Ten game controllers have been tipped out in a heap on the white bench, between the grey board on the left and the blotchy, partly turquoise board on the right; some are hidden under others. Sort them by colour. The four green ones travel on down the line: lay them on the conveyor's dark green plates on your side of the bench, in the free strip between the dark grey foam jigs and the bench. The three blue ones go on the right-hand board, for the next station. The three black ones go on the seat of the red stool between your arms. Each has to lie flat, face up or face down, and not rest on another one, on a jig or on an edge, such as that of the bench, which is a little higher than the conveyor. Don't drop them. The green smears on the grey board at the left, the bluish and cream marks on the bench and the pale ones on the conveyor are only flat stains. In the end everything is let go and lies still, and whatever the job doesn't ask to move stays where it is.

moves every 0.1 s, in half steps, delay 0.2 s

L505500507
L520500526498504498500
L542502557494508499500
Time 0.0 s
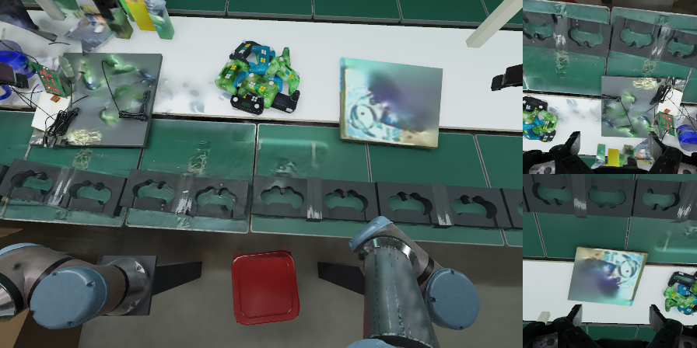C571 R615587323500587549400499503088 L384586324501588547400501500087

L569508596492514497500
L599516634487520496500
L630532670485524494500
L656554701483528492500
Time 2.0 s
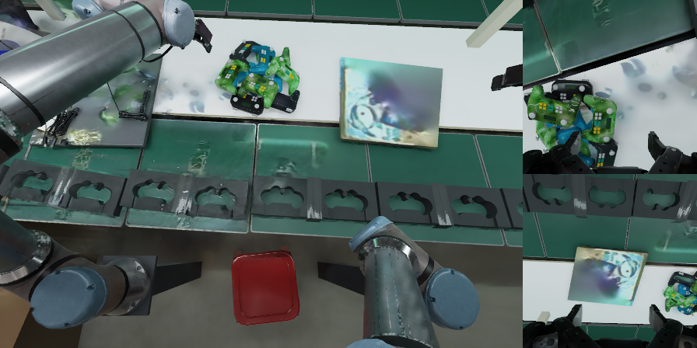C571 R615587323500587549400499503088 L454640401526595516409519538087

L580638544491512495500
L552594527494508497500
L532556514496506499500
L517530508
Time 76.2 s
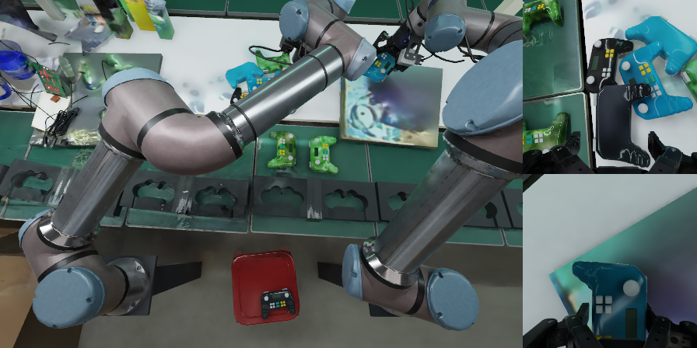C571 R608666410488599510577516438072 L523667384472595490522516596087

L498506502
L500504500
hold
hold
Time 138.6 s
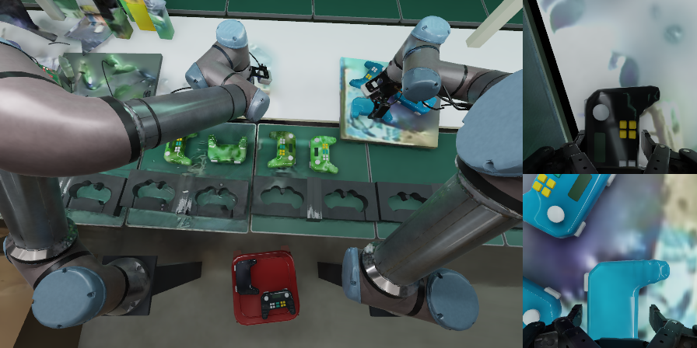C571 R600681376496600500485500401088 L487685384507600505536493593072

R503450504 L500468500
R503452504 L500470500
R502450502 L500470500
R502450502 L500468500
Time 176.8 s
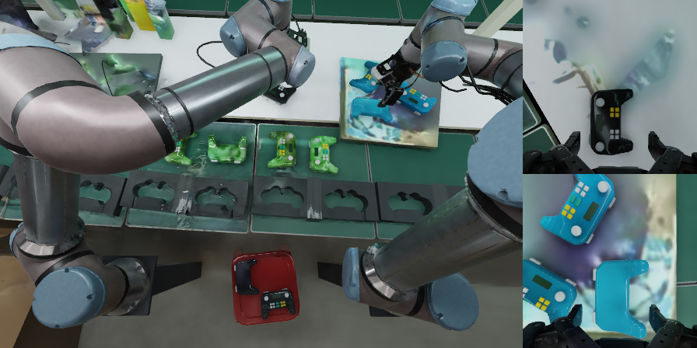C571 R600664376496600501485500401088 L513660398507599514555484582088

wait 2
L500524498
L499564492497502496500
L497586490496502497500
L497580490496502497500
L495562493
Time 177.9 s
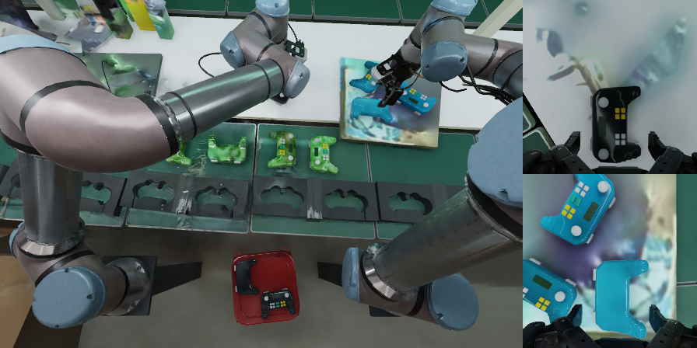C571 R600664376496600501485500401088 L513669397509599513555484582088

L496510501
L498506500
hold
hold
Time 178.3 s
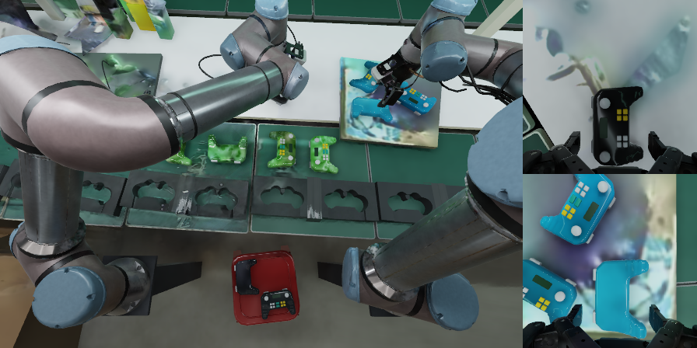C571 R600664376496600501485500401088 L513671397509599513555484582088

hold
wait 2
L501508504494500501500
L503520506488500502500
L501532510482500502500
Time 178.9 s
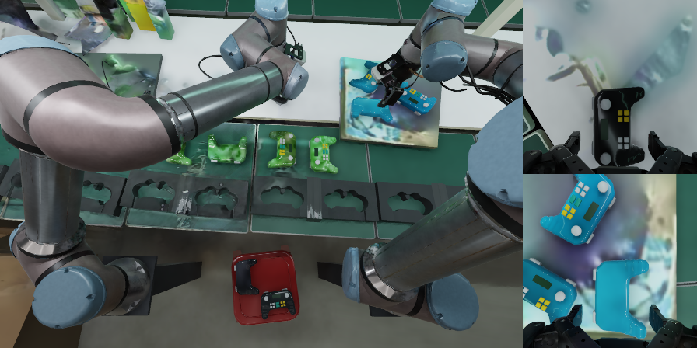C571 R600664376496600501485500401088 L513671397508599513555485582088

L501530508484500502500
L501534508488500502500
L503538506494500501500
L503542504
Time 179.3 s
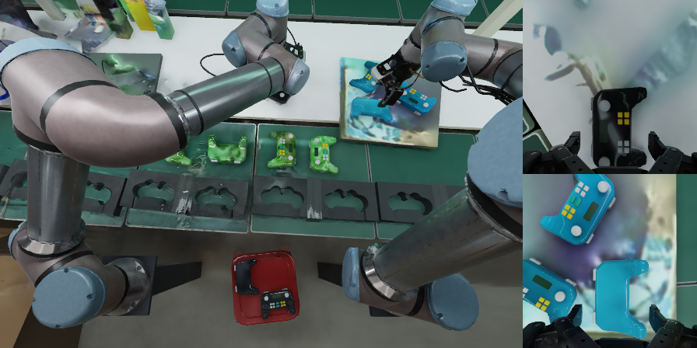C571 R600664376496600501485500401088 L513674398508599507555490583088

L504546503
L504548503
L502550502
L502550502
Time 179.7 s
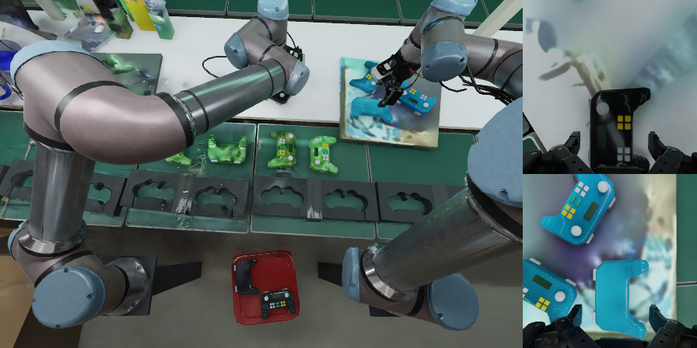C571 R600664376496600501485500401088 L513678398507600505555492583088

L502538500
L502526500
L500516500
L500510498
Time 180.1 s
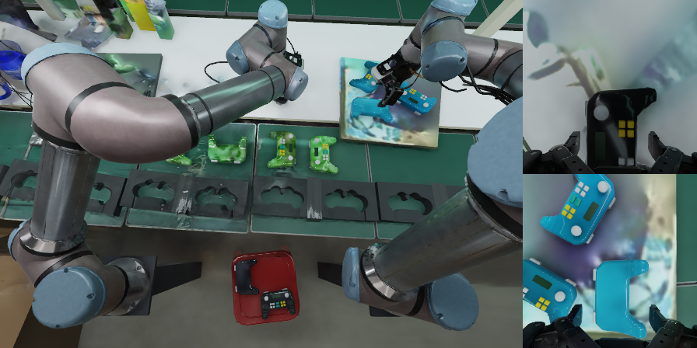C571 R600664376496600501485500401088 L514684399507600505555492583088

L500506498498500500460
L500504498498500500460
L500502498500500500460
hold
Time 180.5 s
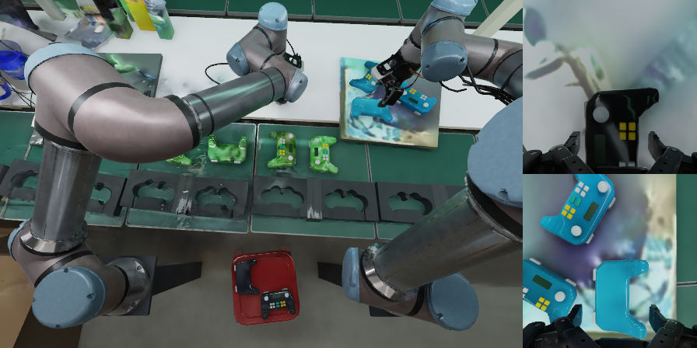C571 R600664376496600501485500401088 L514685399507600505555492583088

L500498502500500500460
L500498502500500500460
L500498500500500500460
L500498500500500500460
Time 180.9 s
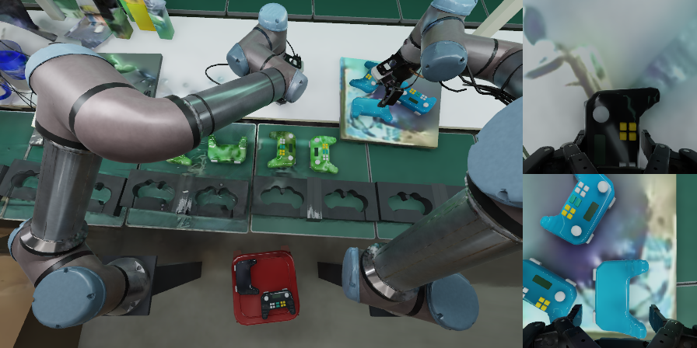C571 R600664376496600501485500401088 L514686398507600505555492583072

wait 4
L500486502
L500474502
L500464500
L500456500
L500454500
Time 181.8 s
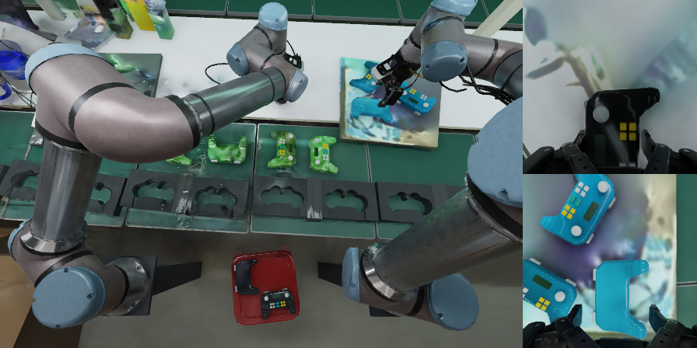C571 R600664376496600501485500401088 L514685398507600505555492583072

L500452500
L500450500
L500450500
L500462500
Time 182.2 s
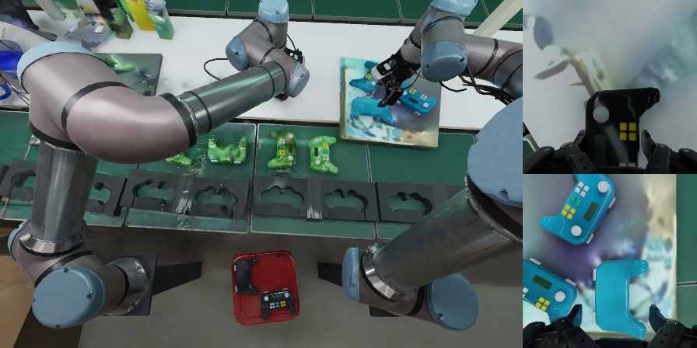C571 R600664376496600501485500401088 L514680398507600505555492583072

L500472500
L500484500
L500490500
L500494502
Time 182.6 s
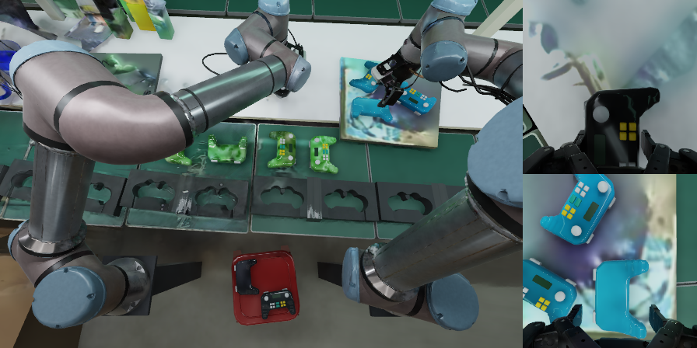C571 R600664376496600501485500401088 L514675398507600505555492583072

hold
hold
hold
hold
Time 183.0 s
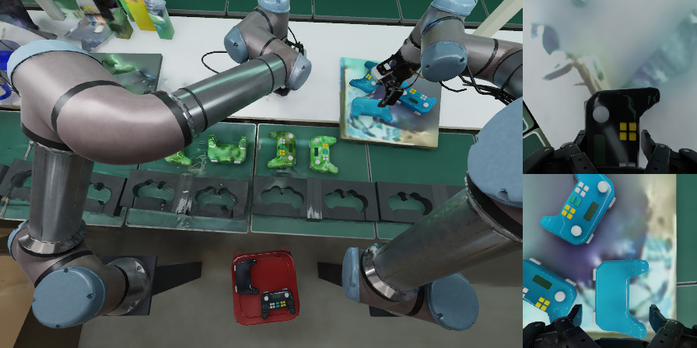C571 R600664376496600501485500401088 L514674399507600505555492583072

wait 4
L500504498
L499496496506500501490
L497480494514500500490
L497470492520498501490
L501466492518500500490
L499474494514500500490
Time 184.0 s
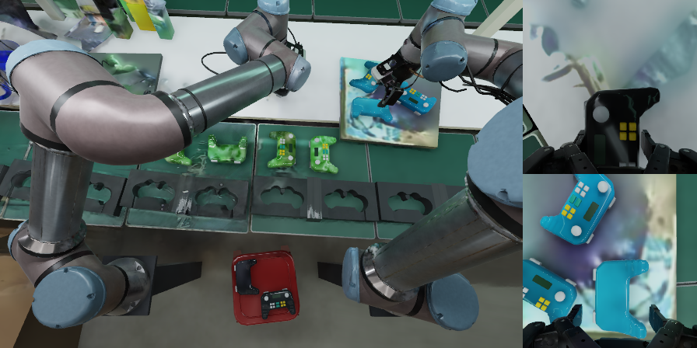C571 R600664376496600501485500401088 L513674399507600507555490583072

L501482496508500499490
L501488496
L502492498
L502494498
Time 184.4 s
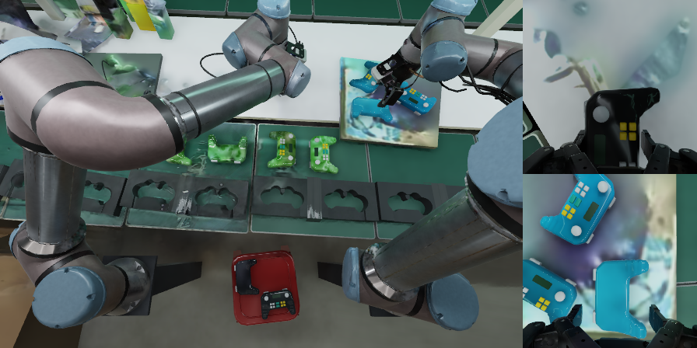C571 R600664376496600501485500401088 L513671398507599513555485582072

L502494498
L502496498
hold
hold
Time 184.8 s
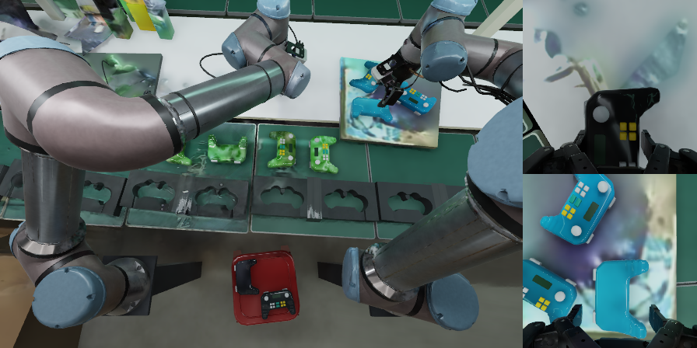C571 R600664376496600501485500401088 L513670398507599514555484582072

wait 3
L500514502
L501526504
L501538506
L501548506
L501544504
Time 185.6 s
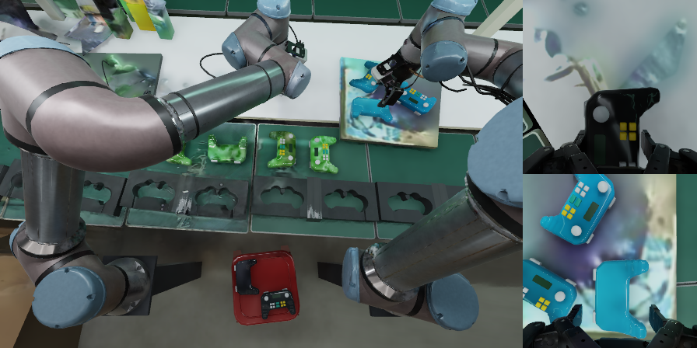C571 R600664376496600501485500401088 L513670398508599514555484582072

L499546504
L499548504
L499552504500500502490
L499544504
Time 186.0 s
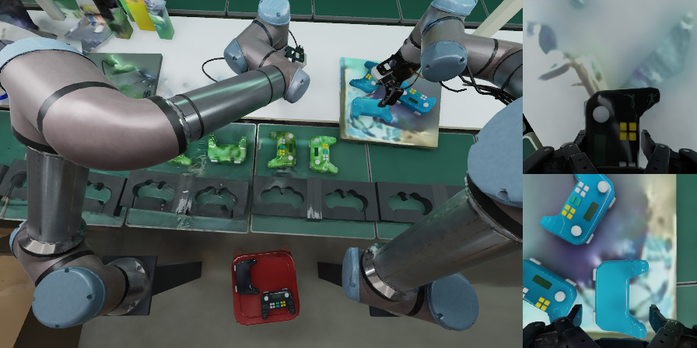C571 R600664376496600501485500401088 L514675398508599514555484582072

L498546502
L498548502
L498542502
L498532500
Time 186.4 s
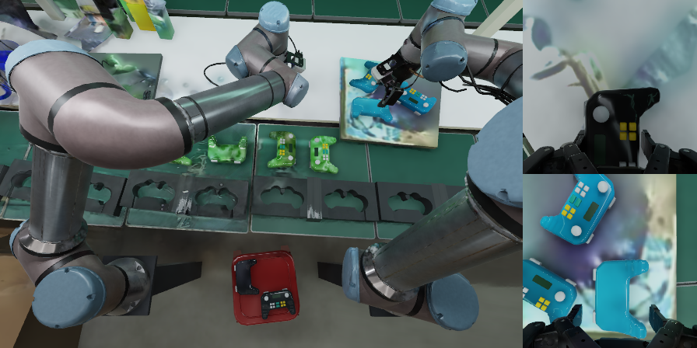C571 R600664376496600501485500401088 L514680399507599514555484582072

L498522500
L498516500
L498510500
L498508500498500500515
